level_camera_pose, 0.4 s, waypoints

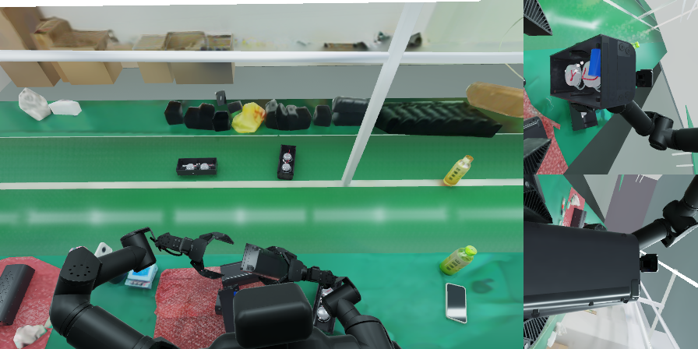R -17 991 405, -98 -15 16, 20 -30 93, 91. L -109 964 398, 93 33 -15, -26 30 -92, 108. Camera 1244, -1 77 64, 100 1 0
R496748351402485516520470593091 L473741349593533485474530408108

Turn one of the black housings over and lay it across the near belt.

R493747352403479515522465591050 L477740352595527484475534409108
